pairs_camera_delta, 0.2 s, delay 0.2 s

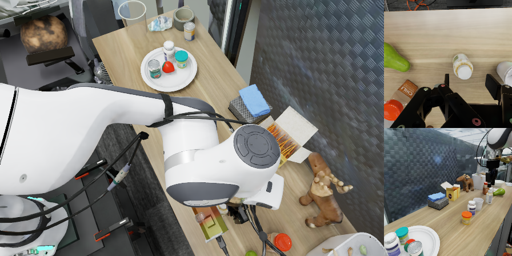R 85 189 663, -2 48 88, -43 -80 42, 61. Camera 813, 0 -44 -90

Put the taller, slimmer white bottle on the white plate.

position x=+2 y=+13 z=+29 rotation rx=+2.6 ry=+1.4 rz=-1.2 grip=-1
